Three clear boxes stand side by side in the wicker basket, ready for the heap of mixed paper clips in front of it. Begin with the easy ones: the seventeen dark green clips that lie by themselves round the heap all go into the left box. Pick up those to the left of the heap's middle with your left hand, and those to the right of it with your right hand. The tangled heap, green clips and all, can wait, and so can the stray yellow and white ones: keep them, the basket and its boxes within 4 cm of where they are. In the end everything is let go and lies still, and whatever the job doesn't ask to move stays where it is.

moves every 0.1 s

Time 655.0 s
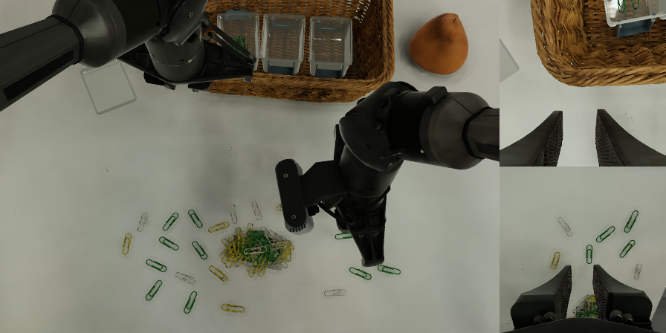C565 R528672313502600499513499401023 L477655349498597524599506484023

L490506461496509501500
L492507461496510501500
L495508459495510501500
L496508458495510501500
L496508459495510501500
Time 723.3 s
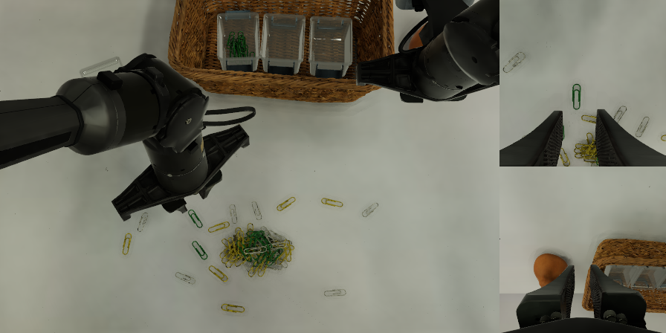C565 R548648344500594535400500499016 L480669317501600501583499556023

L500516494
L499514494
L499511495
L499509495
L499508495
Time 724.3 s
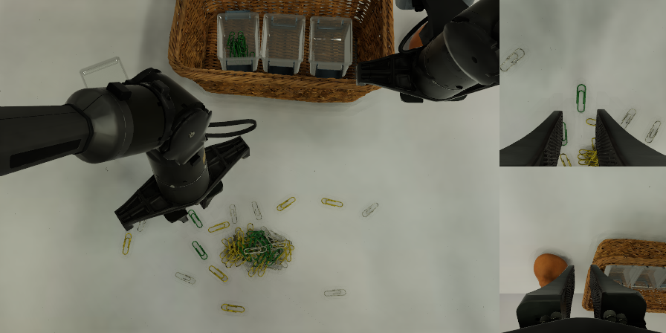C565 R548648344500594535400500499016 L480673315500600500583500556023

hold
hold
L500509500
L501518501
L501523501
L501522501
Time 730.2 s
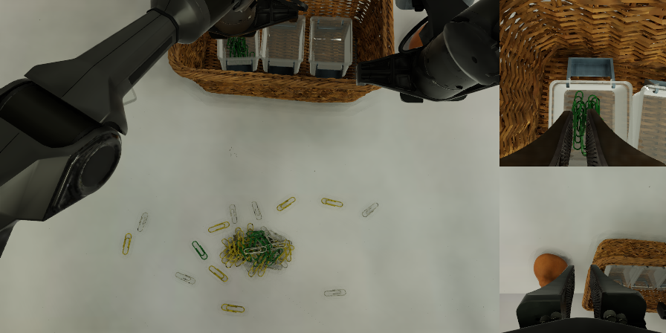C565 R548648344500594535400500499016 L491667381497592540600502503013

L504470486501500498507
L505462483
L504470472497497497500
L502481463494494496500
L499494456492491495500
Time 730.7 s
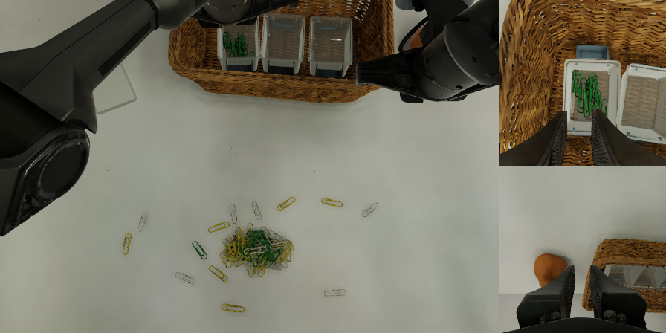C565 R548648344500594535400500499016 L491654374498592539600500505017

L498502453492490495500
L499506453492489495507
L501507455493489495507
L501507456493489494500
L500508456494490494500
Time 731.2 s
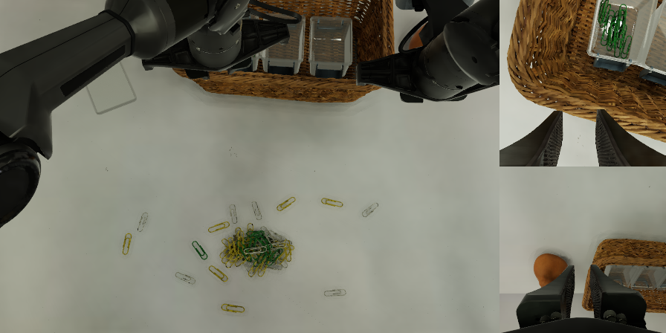C565 R548648344500594535400500499016 L487655354497596527598497522023

L500508456494489494500
L500509456494489495500
L500510456493489495500
L499511455493489496500
L499512455493489496500
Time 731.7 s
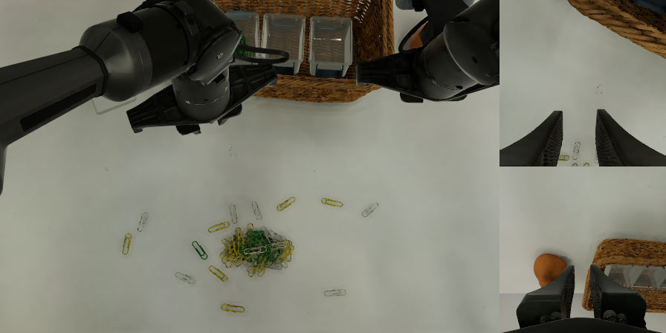C565 R548648344500594535400500499016 L485657336497598517593496536023

L499513455493489496500
L499513456493489496500
L499514456493488497500
L498515456493488497500
L498516457493488497500
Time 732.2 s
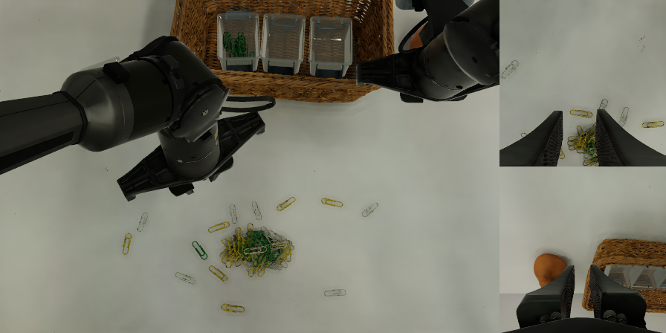C565 R548648344500594535400500499016 L483661320498600508587498549023

L500512470495492498500
L501513475496493498500
L501514477496494498500
L500515477496493499500
L500513480497494499500
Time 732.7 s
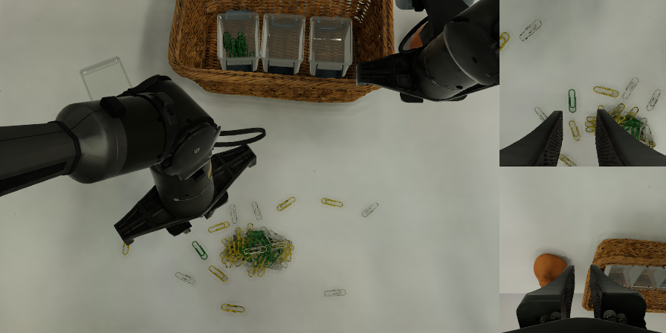C565 R548648344500594535400500499016 L481666309499600501582500557023

L501513486498496499500
L502513491
L502513493
L501514493
L500515492
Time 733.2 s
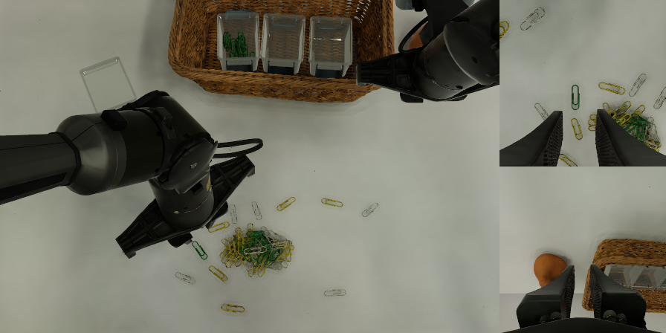C565 R548648344500594535400500499016 L481668307500600501581499559023

L500517492
L500517492
L500514493
L500511494
L500509494
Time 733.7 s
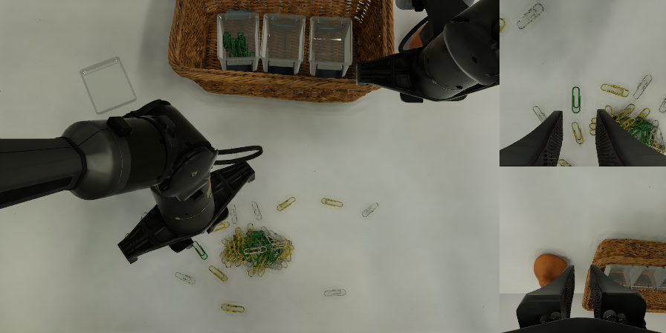C565 R548648344500594535400500499016 L482671306501600501581499559023

L499509494
L499509494
L499509494
L500507495
L500504496
L500502498
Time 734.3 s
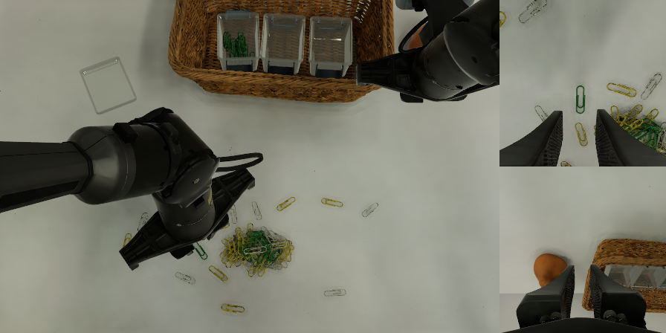C565 R548648344500594535400500499016 L481673305500600500580500560023

hold
hold
hold
L500509500
L501518501
L501522501
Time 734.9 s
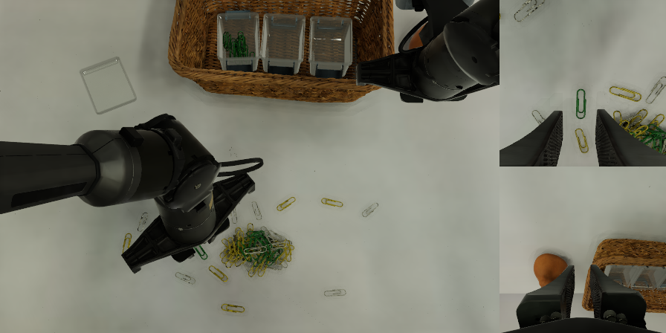C565 R548648344500594535400500499016 L482677305500600500580500560023

L501521501
L501515501
L500511501
L500507501
L500504501
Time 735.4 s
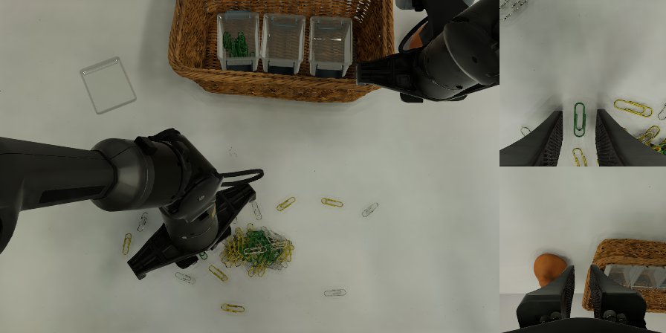C565 R548648344500594535400500499016 L482682305500600500580500560023

L500501501500500500477
L500500501500500500477
L499500500500500500490
L498499500500500501495
L498491501500500501495
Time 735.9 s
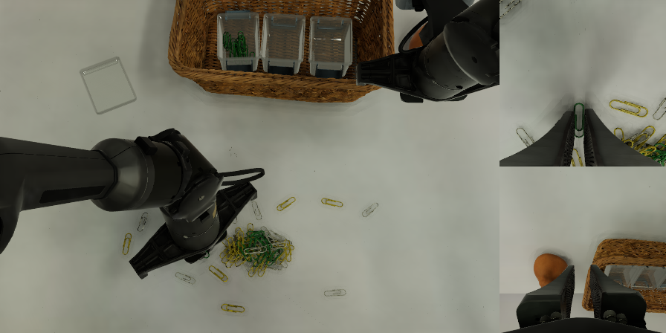C565 R548648344500594535400500499016 L482682305501600500580499560006

L499483501500500500495
L499476504
L501470509
L503476509
L503484507
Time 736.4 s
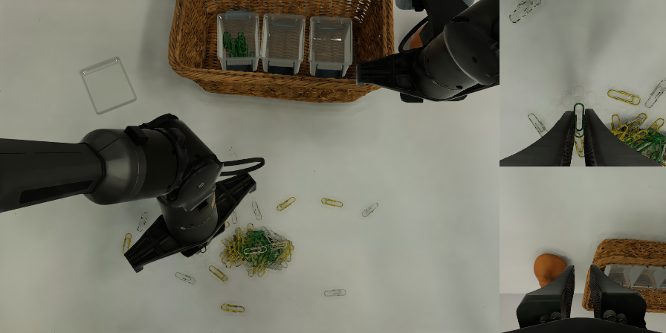C565 R548648344500594535400500499016 L482676305499600499580501560007

L502490506
L502492505
L502492506
L502493505
L501495503
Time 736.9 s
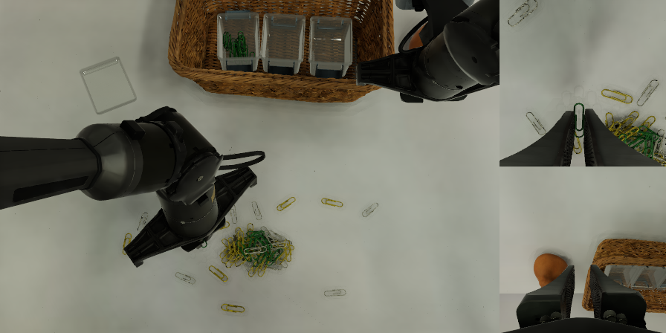C565 R548648344500594535400500499016 L482675306500600500580500560007

L500498501
hold
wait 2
L502493510502503501495
L504486520504506501495
L505480530507509501495
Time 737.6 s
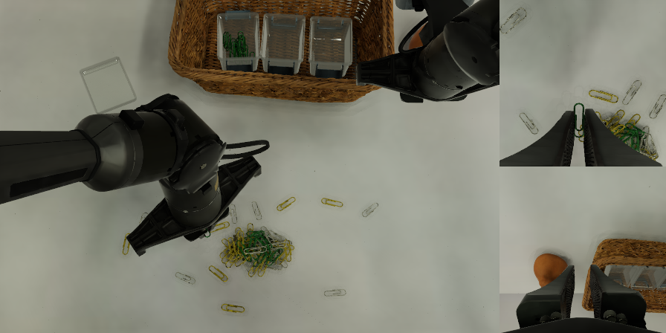C565 R548648344500594535400500499016 L484671310501600502581498558007

L504479535508510502495
L503478536509511502495
L503478537509512503495
L503481537508512503495
L503482538508512504495
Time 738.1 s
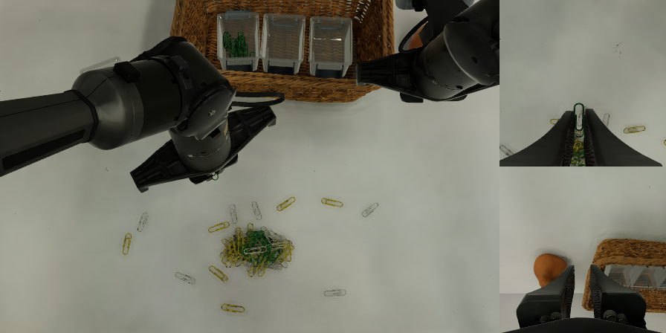C565 R548648344500594535400500499016 L486662324502599513588492546007

L503486538508511504495
L503488538508511505495
L503490539508511505495
L504491540507511506495
L504493540507511506495
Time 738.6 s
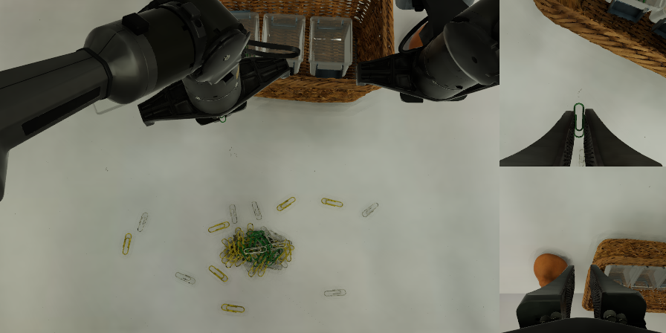C565 R548648344500594535400500499016 L489655340501597524594491532007

L504495540507511506495
L504497541508511506495
L504499542508511506495
L504501543508511506495
L505503543507511506495
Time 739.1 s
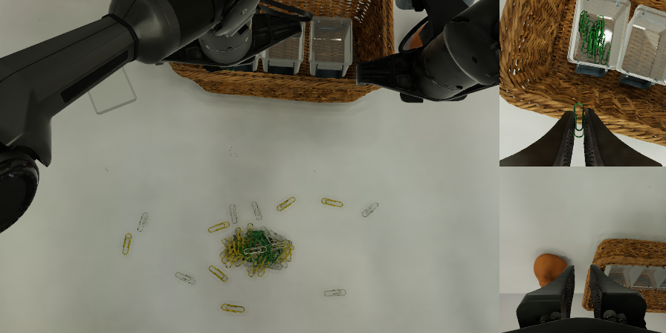C565 R548648344500594535400500499016 L491652357500594534598493518007

L505506543505511506495
L505510542502511506495
L502521535501509506495
L500531527500506505495
L500539520499503503495
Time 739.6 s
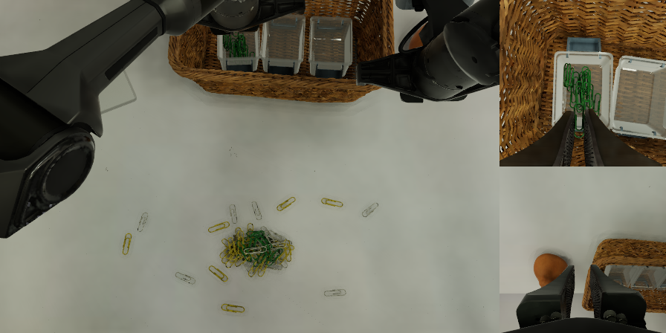C565 R548648344500594535400500499016 L493657374499592538600499504007

L500540516
L501534513
L503527512
L503515509
L503507506
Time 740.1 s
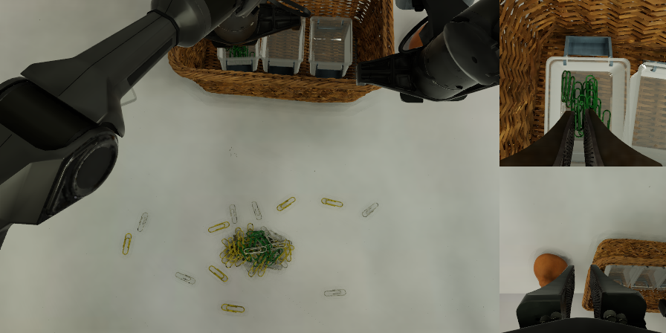C565 R548648344500594535400500499016 L492668377497593536600502504007

L503492500502501499514
L504481495502501499511
L503471490501501499507
L503464486
L498468480
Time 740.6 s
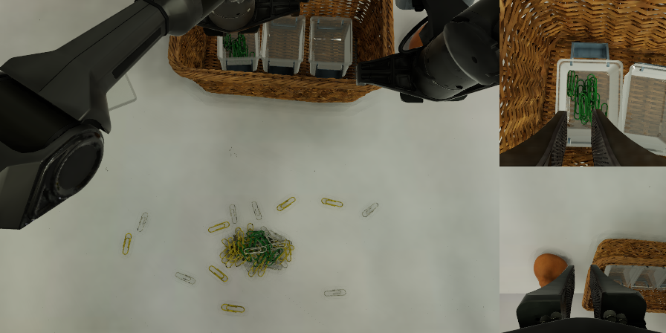C565 R548648344500594535400500499016 L491659375498593538600500504017

L493474475
L485484473
L480491474
L477495476
L474496478503501498500
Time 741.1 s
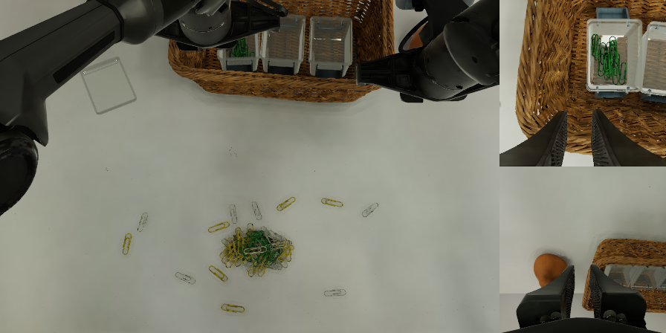C565 R548648344500594535400500499016 L485652364498594535600501502017

L471496479503501499500
L470496480503501499500
L471496480503501499500
L472496480503501499500
L482498488
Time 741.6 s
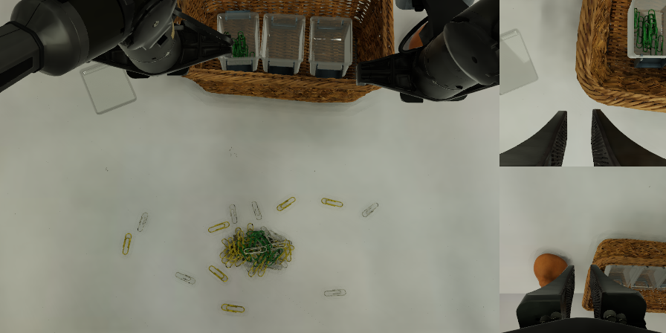C565 R548648344500594535400500499016 L471650353499593536600500503017

L484498490
L485498490
L485499489
L488499492
L490499494
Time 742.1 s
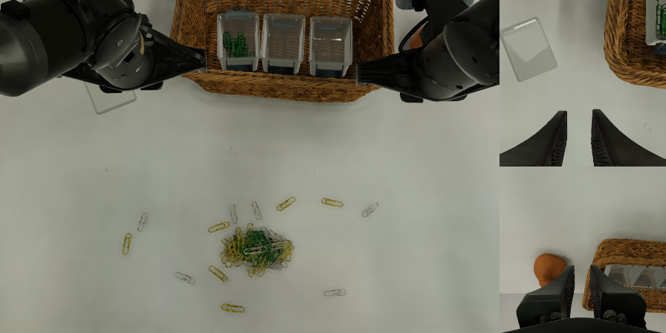C565 R548648344500594535400500499016 L465649348500593537600499503017

L492500495
L493500496
L493500496
L493500496
L493500496
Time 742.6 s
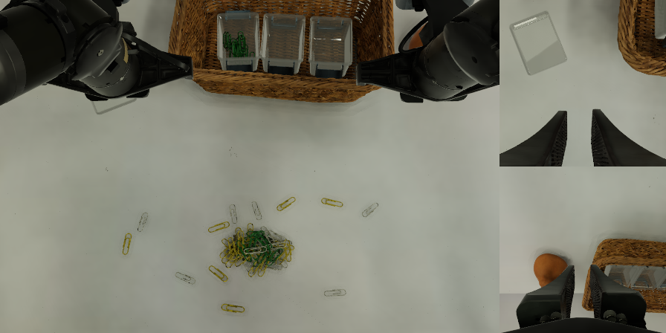C565 R548648344500594535400500499016 L462649345500593537600499503017

L495500497
L497500499
hold
L500501502
L501502502
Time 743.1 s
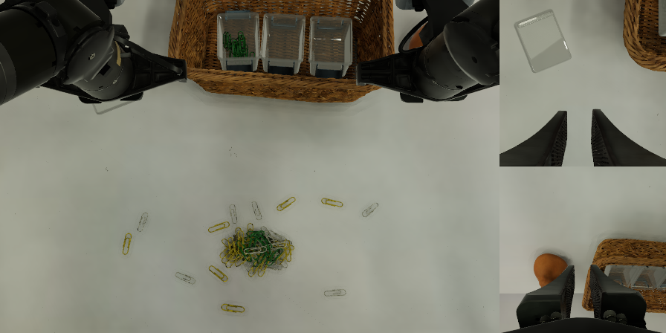C565 R548648344500594535400500499016 L461648345500593537600499503017

L501502502
hold
hold
hold
hold
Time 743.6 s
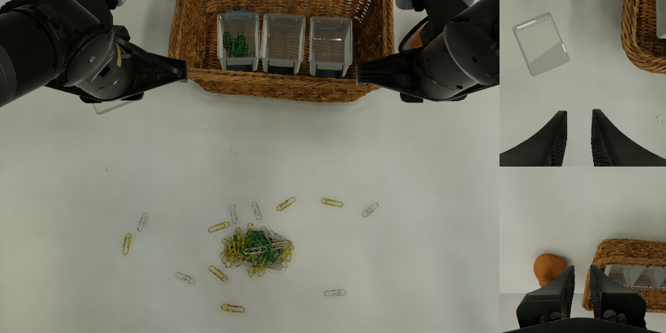C565 R548648344500594535400500499016 L461649345500592538600499502017

hold
hold
hold
hold
hold
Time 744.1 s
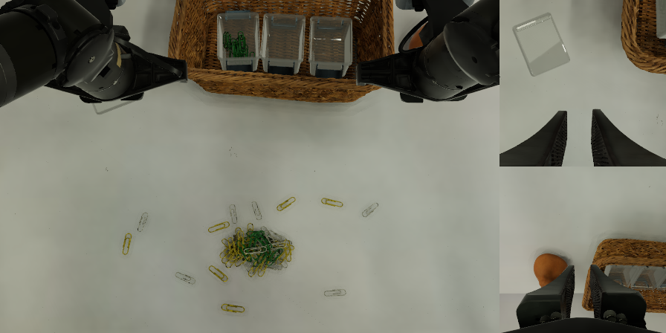C565 R548648344500594535400500499016 L461649345500592538600499502017

hold
hold
hold
hold
hold
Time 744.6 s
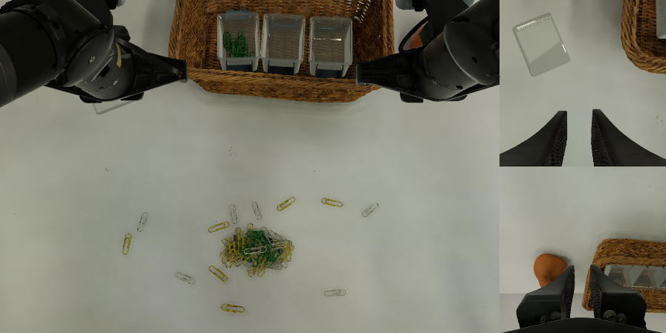C565 R548648344500594535400500499016 L461649345500592538600499502017

done
